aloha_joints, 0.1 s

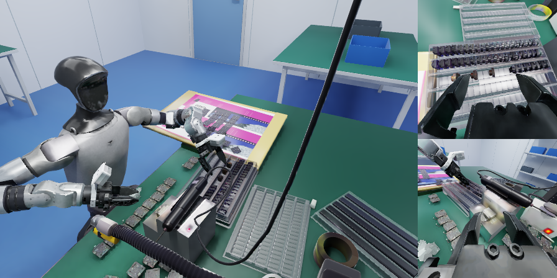R joints 29 -72 -12 -59 55 11 -3, 211 -91 180, 73 63 -26, 68 -71 17, 39. L joints -35 64 -1 -8 -105 70 41, 328 206 111, 65 -16 -75, -14 -99 9, 81. Camera 641 -440 729, -39 72 -57, 88 47 0
[-0.612, 1.110, -0.023, -0.145, -1.830, 1.226, 0.707, 1.00, 0.502, -1.262, -0.202, -1.025, 0.956, 0.195, -0.051, 0.48]

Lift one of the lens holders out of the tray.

[-0.647, 1.099, -0.035, -0.125, -1.826, 1.222, 0.713, 1.00, 0.457, -1.272, -0.161, -1.036, 0.953, 0.195, -0.073, 0.47]
